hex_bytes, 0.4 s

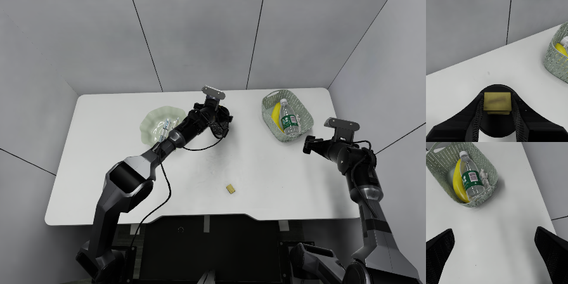R 341 678 309, 12 82 55, 98 0 -22, 100. L 10 748 499, 31 67 67, 91 0 -42, 32. Camera 899, -2 90 43, 100 2 0

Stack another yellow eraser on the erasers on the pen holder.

8008008008008008000027D07FD831800800800B9B
